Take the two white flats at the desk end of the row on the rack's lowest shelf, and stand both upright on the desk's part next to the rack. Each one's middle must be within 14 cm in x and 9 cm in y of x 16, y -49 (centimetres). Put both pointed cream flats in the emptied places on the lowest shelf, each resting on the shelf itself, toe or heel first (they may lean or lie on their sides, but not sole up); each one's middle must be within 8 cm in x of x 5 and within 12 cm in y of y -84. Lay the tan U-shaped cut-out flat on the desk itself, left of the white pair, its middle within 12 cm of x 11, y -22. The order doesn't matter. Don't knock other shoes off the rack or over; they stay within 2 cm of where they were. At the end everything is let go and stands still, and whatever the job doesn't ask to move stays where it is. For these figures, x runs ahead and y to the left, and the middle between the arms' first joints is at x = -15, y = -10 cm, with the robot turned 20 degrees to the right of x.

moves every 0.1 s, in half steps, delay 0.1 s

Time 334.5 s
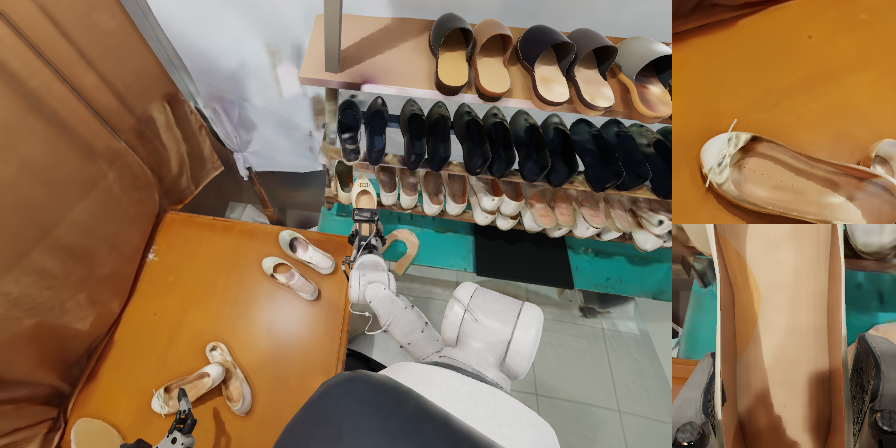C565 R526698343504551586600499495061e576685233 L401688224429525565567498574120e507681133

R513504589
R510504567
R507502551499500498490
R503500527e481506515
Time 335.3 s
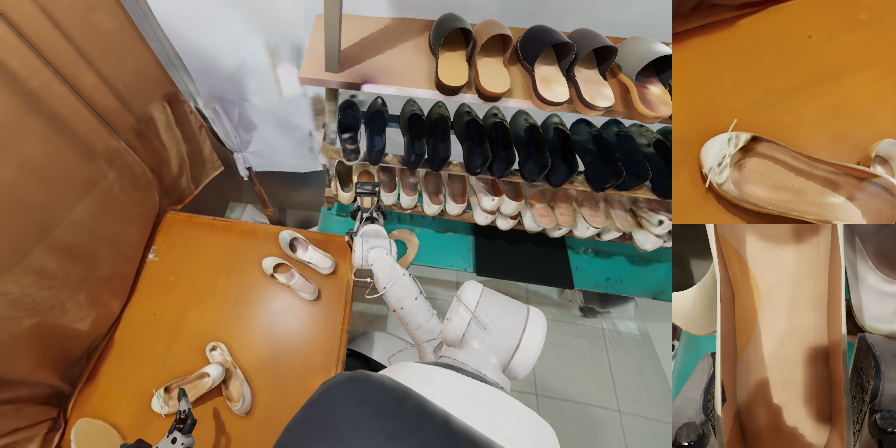C565 R528700361504552586600499496061e570690247 L401688224429525565567498574120e507681133

hold
R501508509498502501490
R502518518
R502530529496502501490
R505536540494502499490
R505536544494502502490
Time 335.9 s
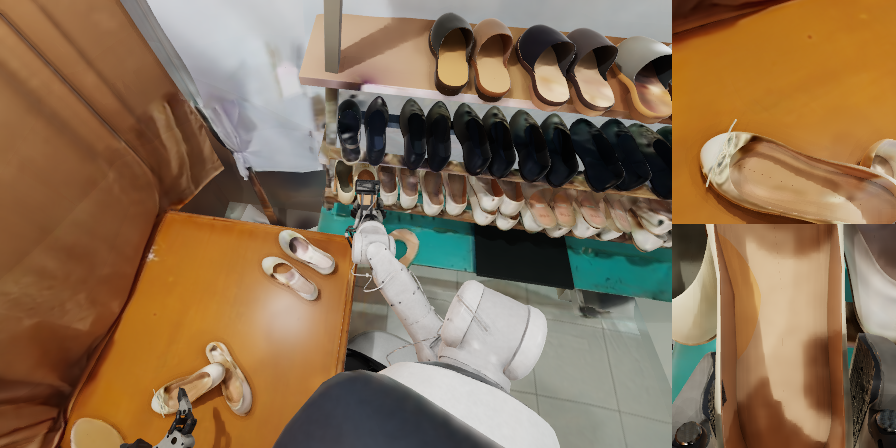C565 R528705366505554584600499495061e568691250 L401688224429525565567498574120e507681133

R505532544494502502490
R503522541493502500490
R500514540
R501510531496500501490
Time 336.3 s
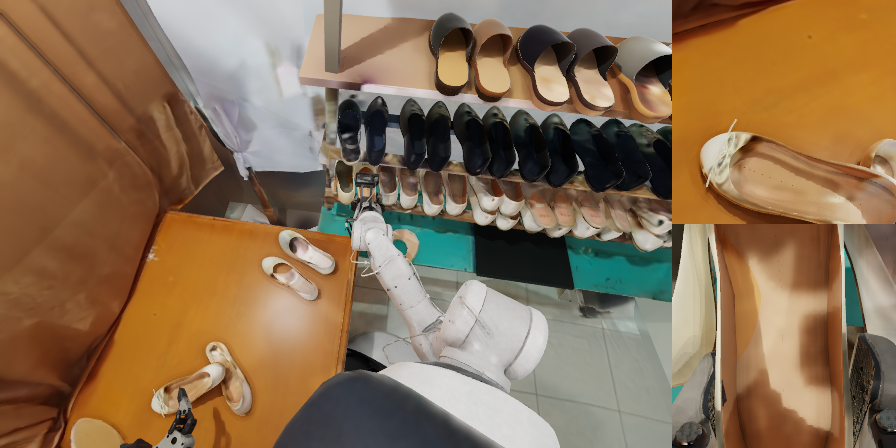C565 R529711374506558581600499493061e566691256 L401688224429525565567498574120e507681133

R500512519494498502490
R498512508494498502490
R497510502494500502490
R496506501
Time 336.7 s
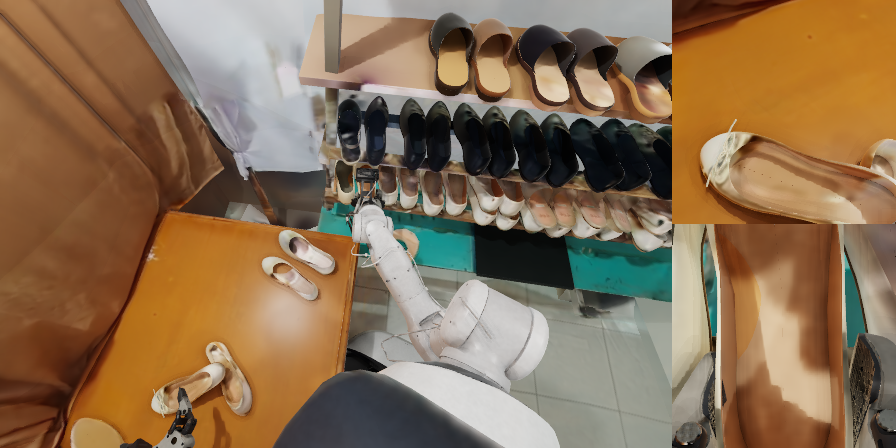C565 R530713377505561579600500494060e565692260 L401688224429525565567498574120e507681133

R497504499
hold
hold
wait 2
R497502499500500500514
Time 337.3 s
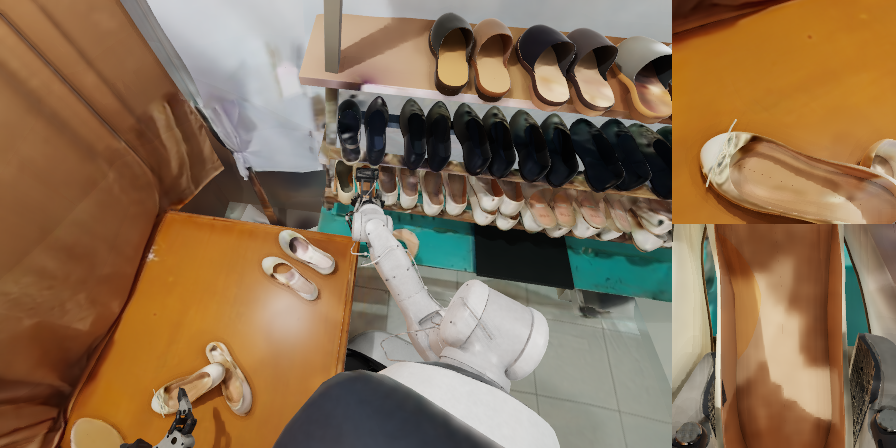C565 R529713377505561579600500494060e565692260 L401688224429525565567498574120e507681133

R497502499500500500509
R499502498500500500507
hold
hold
